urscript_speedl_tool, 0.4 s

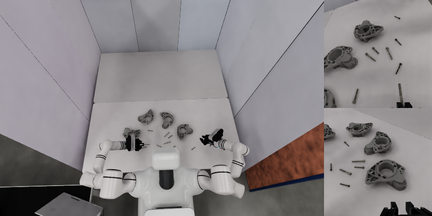R 275 1242 439, -48 74 46, 72 4 69, 20. L -155 1319 417, 62 74 26, 3 31 -95, 8. Camera 1386, -1 88 48, 100 1 0

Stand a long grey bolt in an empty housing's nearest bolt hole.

speedl(in_tool([0.000, 0.000, 0.000, 0.00, 0.00, 0.00]), a=5) # right
rq_move(175) # right
speedl(in_tool([-0.006, -0.150, 0.007, 0.13, -0.35, 1.65]), a=5) # left
rq_move(255) # left
